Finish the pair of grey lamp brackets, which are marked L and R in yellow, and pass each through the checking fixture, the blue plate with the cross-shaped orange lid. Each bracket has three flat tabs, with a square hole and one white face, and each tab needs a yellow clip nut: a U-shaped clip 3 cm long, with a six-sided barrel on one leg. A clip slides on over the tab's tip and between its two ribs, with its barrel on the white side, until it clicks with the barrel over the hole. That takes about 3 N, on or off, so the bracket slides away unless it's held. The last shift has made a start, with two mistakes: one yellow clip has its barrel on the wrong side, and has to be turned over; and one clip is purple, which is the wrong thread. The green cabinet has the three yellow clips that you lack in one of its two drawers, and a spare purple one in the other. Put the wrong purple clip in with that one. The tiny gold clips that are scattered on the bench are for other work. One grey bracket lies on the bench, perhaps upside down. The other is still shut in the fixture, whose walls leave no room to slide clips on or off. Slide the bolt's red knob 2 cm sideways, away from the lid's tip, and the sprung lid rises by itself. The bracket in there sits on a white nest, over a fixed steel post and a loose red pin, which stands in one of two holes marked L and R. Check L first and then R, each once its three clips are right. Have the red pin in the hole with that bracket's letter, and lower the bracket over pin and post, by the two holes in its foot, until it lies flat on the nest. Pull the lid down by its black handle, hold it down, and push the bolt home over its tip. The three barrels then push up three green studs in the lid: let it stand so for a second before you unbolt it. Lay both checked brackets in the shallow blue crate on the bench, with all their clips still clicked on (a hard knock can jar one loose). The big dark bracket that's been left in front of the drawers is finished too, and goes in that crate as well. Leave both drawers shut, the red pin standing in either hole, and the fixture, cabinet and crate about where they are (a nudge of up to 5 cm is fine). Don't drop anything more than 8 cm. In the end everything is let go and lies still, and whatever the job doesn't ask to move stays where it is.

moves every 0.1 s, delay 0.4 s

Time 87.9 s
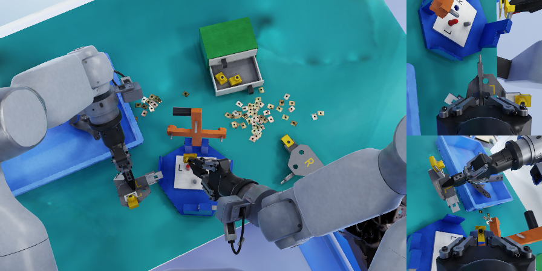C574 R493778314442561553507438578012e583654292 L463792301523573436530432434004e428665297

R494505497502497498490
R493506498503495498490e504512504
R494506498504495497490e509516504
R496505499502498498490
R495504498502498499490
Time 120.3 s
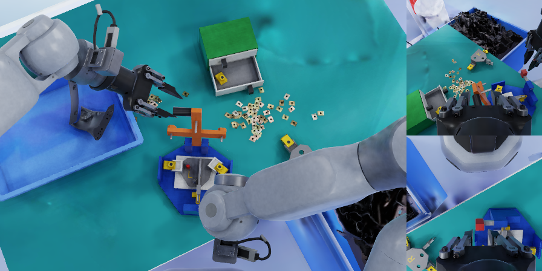C574 R515783289500598517400499506029e578649290 L489749336568573492477510403039e385675271

Re507508502 L495508503497496499500
Re508509503 L496506503498497499500
L496505503498497500500
L496504502498497500500
L497504502499497499500
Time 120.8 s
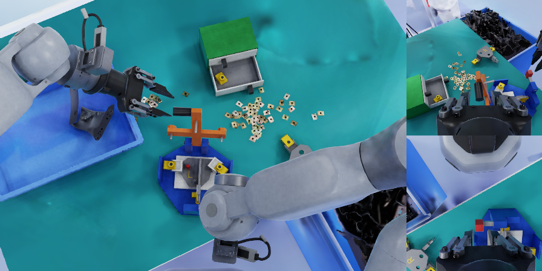C574 R515783289500599517400499506029e579650291 L486755338570571494488504401039e383678270

L497504502498497499500
L498503501
Re505506501
Re505506501
hold
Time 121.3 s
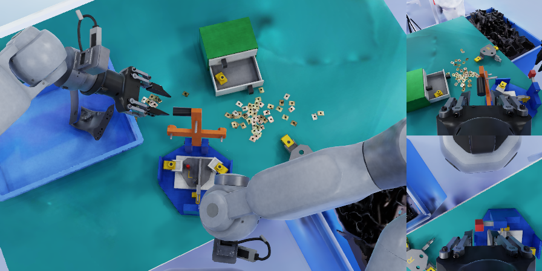C574 R514783289500599517400499506029e581653291 L484757339570571496493501400039e383679270

hold
hold
R501509502500499500500 L506507498
R502518504500498500500 L512513497501501499500
R503520503 L514514495
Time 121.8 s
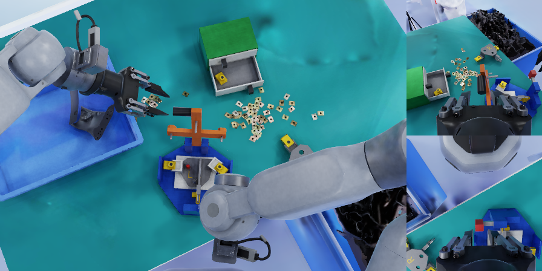C574 R514783289500599517400499506029e582654292 L484758340571571496495500400039e383680270

R502518501 L511512496
R501510501 L510510498
R501504499e503509503 L511510498
R500501500500499500478e504507502 L507506499
R499501499500500500478 L503502499
R500500499500500500485
